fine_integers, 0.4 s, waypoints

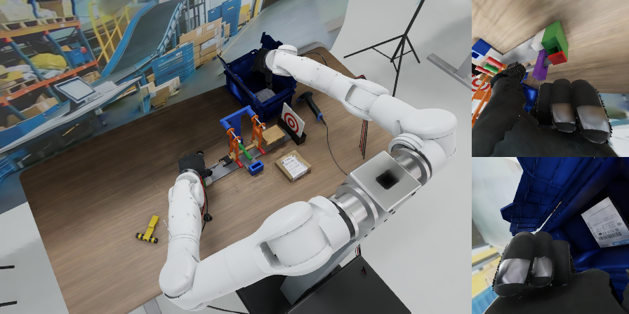R 661 -280 182, -7 -34 -94, -100 6 6, 91, tips -62 -86 189, -54 -207 189, -19 -128 102, 4 -122 105, 16 -120 95. L 477 187 100, -1 -57 -82, 100 -3 1, 47, tips -27 105 196, -28 168 200, -21 118 118, -1 114 120, 10 115 110. Camera -109 453 1187, 43 -31 -85, -58 -81 0
66134,-28024,18209,19554,-20509,2862,9126,-6218,-8553,18896,-5385,-20750,18928,-1886,-12757,10214,412,-12151,10487,1628,-12013,9481,47698,18740,10000,18991,18469,-5920,4694,-2750,10510,19612,-2753,16837,20011,-2072,11832,11846,-148,11371,12001,977,11491,11016

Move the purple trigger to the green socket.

66135,-28024,18210,19551,-20503,2839,9300,-6202,-8551,18900,-5374,-20743,18933,-1887,-12757,10213,409,-12151,10483,1627,-12013,9480,47653,18299,8652,18926,18468,-6035,315,-1411,11917,19210,-1698,15276,19444,-2072,11832,11846,-144,11369,12009,983,11487,11025
